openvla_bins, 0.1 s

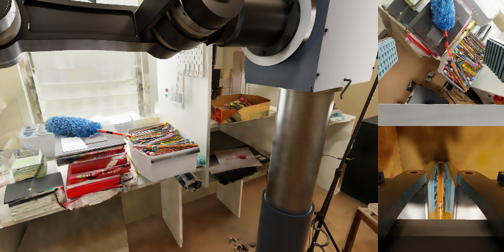R 98 -93 1146, -5 93 37, 91 -11 41, 6. L -254 -273 490, -29 64 71, 37 -61 70, 84. Camera 517, 0 -95 -33

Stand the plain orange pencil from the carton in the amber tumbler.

128 124 127 128 128 128 7 128 128 128 128 128 128 254
